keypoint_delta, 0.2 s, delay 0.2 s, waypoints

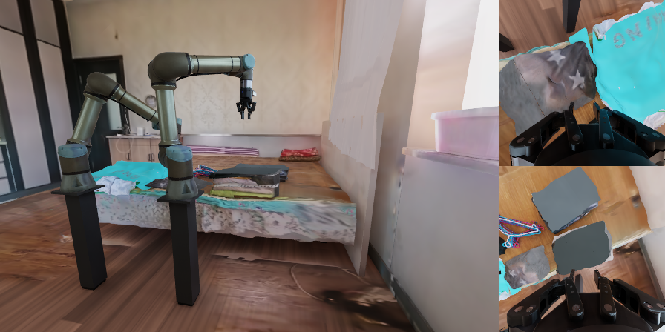R -22 -61 1343, -1 100 -1, 83 1 -56, 44. L -575 251 1559, -17 98 11, -81 -20 55, 44. Camera 438, 0 18 98, 100 0 0

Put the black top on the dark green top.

R499500500498500504505500498 L432549495506501494500498500
